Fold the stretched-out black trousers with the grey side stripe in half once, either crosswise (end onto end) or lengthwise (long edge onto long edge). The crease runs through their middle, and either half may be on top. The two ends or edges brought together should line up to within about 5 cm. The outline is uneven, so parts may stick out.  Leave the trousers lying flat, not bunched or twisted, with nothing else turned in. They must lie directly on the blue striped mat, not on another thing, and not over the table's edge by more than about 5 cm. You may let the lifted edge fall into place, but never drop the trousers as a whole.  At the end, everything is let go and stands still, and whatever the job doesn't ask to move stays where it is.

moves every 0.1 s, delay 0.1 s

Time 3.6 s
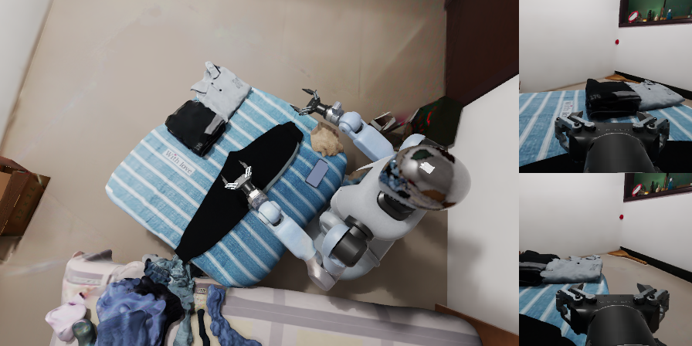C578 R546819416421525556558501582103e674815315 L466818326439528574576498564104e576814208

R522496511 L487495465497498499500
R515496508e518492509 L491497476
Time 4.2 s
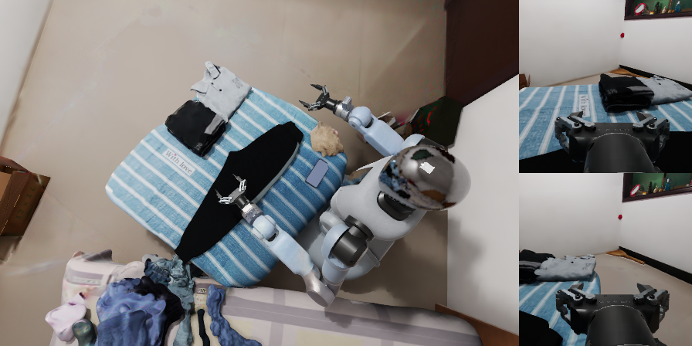C578 R558817422421525555557501582103e685809320 L459817307438534571575498566104e572807194

R512497506 L490498475498498499500
R512497505 L489499470497499498500e493482476
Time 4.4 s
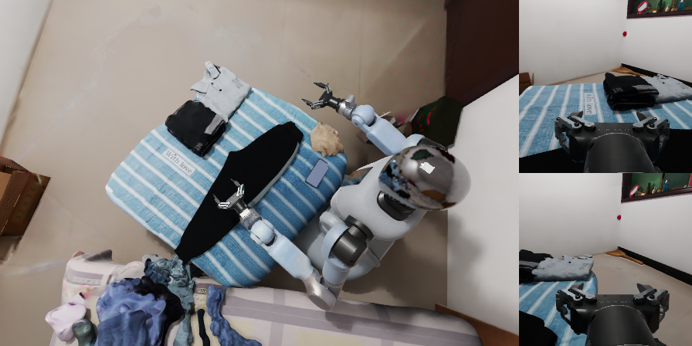C578 R561817423421525555557501582103e687808320 L458817303438536570574498567104e572805190

R514497507 L486498464497498498500e491477471
R509498505 L490499474498498499500
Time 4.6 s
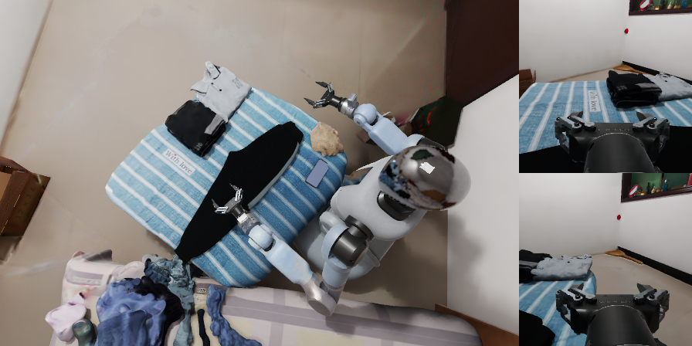C578 R563816425421525555557501582103e688808320 L455816296438538569574498568104e571802186

R504499502 L490502474498499499500
L488502470498499498500e495480479
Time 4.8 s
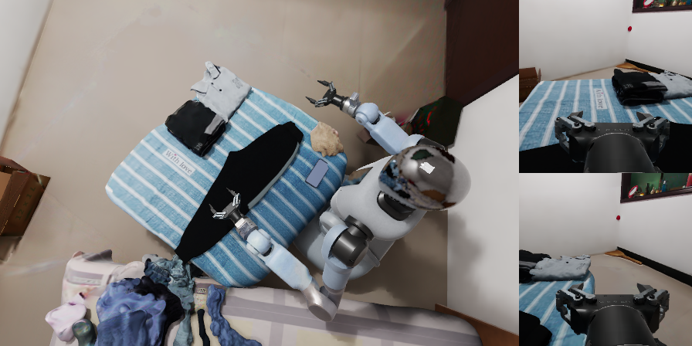C578 R564816425421525556558501582103e689807320 L454816292438539568573498568104e570798182

Re505497504 L484501463497498498500e494476476
Re505497504 L490502474497499499500
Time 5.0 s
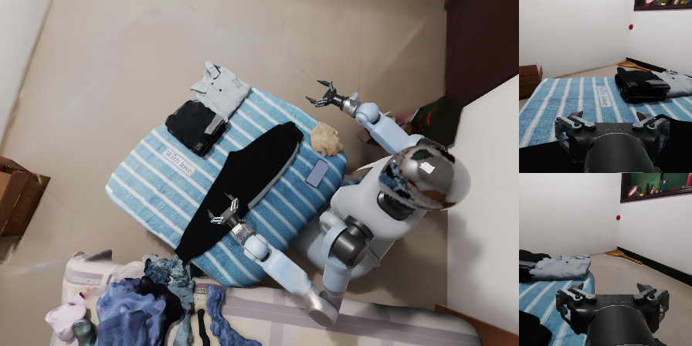C578 R564816426421525556558501582103e689807321 L452816286438540567573497569104e569796179

L490503474498498499500
L489503470498498498500
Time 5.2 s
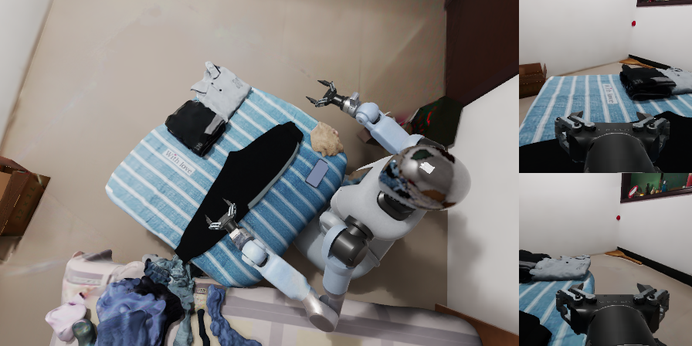C578 R565816426421525555557501582103e690807321 L450817280438542566572498569104e569792176

L485503463497498498500e494474479
L490502474e492473479
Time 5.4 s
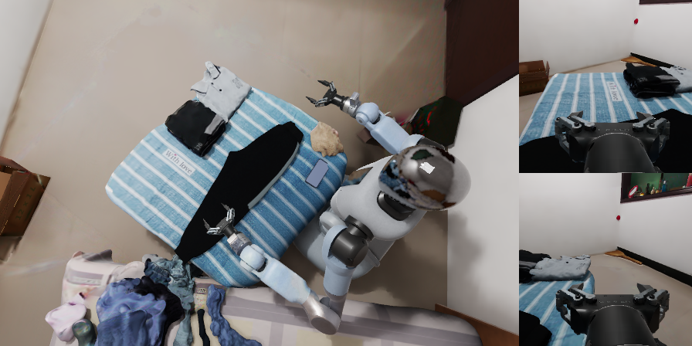C578 R564816425421525555557501582103e690806321 L447817273438544565571497570104e569788173

L490505473497499499500
L489507469497499498500
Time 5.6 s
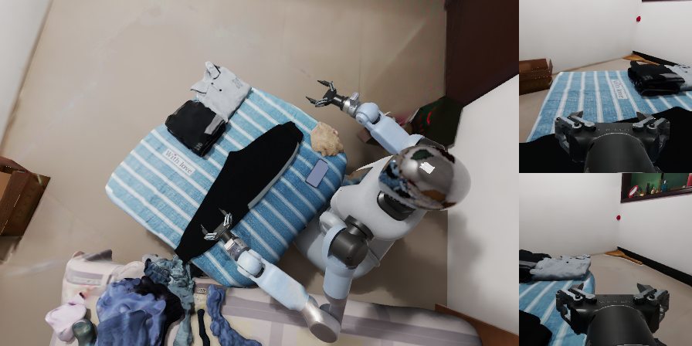C578 R564816425421525555557501582103e690806321 L445818269438546564571498570104e568784170

L485506463497498498500
L489504474e496481488
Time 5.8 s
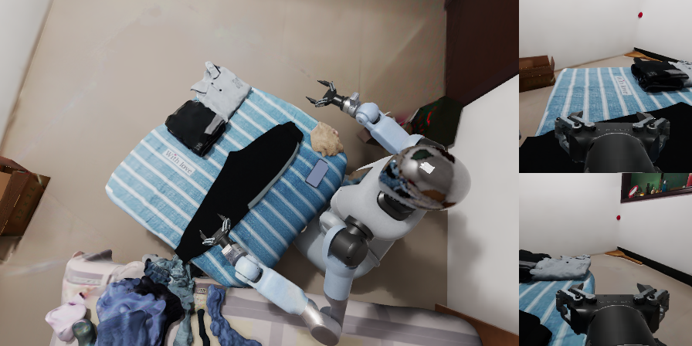C578 R564816425421525555557501582103e690806321 L443819263438548563571498571104e568782168

L489505475498498499500e495480488
L489508469497498498500
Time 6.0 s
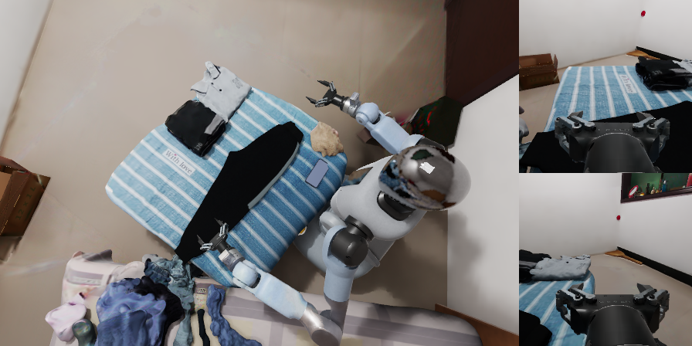C578 R564816425421525555557501582103e690806321 L441819258438548562570498572104e567779166

L487509464498498497500
L490506475
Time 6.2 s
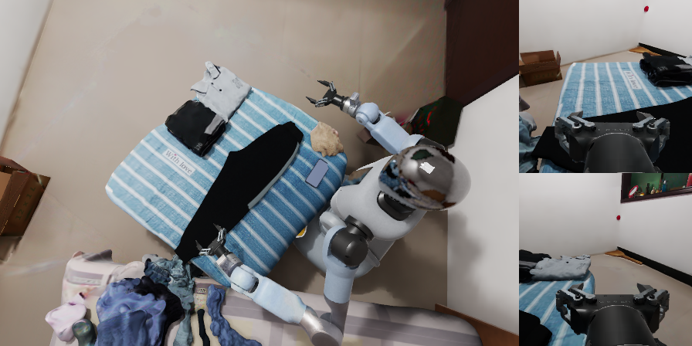C578 R564816425421525555557501582103e690806321 L439821250438551560569498572104e566776164

L489507475498498499500e495486493
L489509471497499498500e494483492
